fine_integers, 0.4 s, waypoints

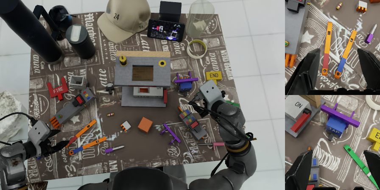R 308 -188 124, 54 29 -79, 55 -83 7, 71. L 166 289 125, 40 -56 -73, -65 -73 20, 49. Camera 103 1 873, 27 2 -96, 1 -100 -2
30804,-18769,12427,-27286,-8519,-9656,7077,16614,28926,12460,24420,-8296,8337,4901

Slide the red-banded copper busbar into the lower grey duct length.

26157,-16853,7240,-28455,-11324,-1990,6962,14767,31394,3954,22319,-9922,11523,4800
